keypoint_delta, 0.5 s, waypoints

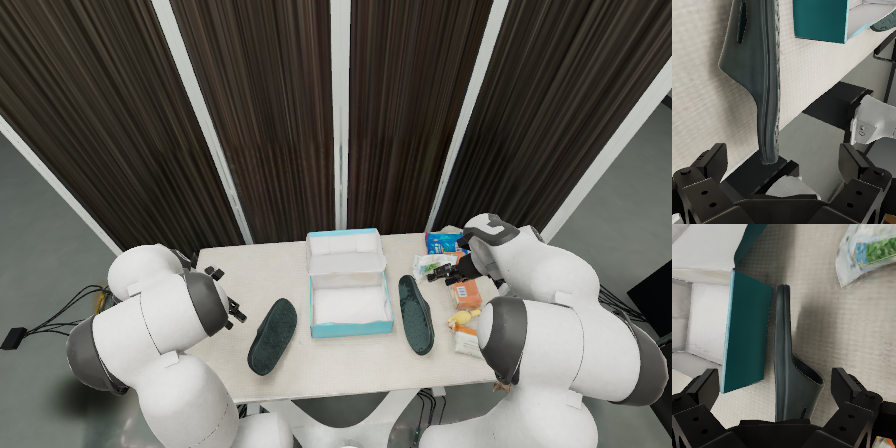R 319 928 544, -59 80 8, 80 57 18, 85. L -325 949 414, 68 64 -36, 66 -74 -8, 85. Camera 1117, -1 76 65, 100 2 0

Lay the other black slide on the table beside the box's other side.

R500497499498501498507504499 L500500500502496500496503500
